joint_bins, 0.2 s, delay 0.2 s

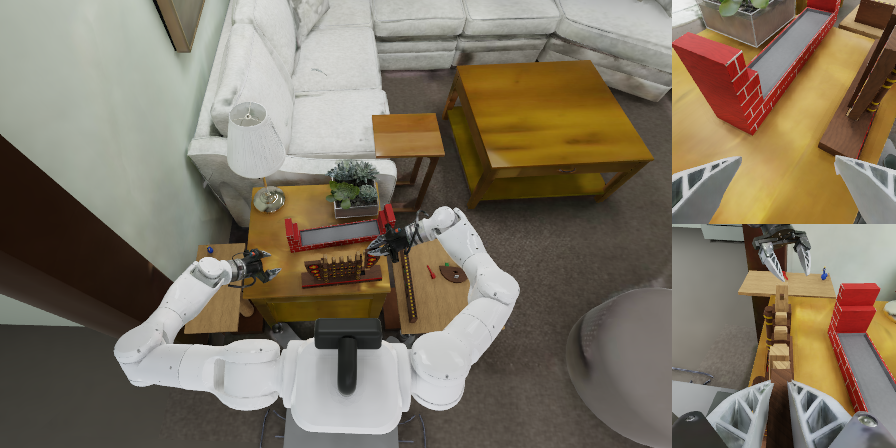R joints -26 -46 7 -57 47 -17 74, 453 -108 222, -9 84 -53, 99 11 0, 14. L joints 67 -14 -35 -89 -50 4 -33, 440 261 150, 45 -58 -68, -79 -62 0, 69. Camera -98 8 1389, 50 1 -87, 0 -100 -1

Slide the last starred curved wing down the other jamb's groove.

127 127 128 129 127 127 127 0 128 128 128 128 128 128 128 163
